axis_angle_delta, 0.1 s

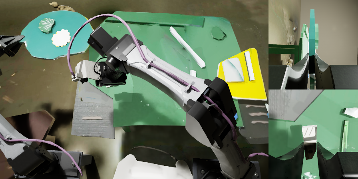R 292 98 63, -8 41 -91, 97 24 3, 23. L 479 507 41, 81 -58 -3, 4 0 100, 9. Camera 57 -5 714, 31 4 -95, 5 -100 -3

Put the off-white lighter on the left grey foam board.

right position: -2.7 2.1 0.2; rotation: -0.13 0.03 -0.99 11.7; gripper: 1.9
left position: 0.0 0.0 0.0; gripper: 0.0
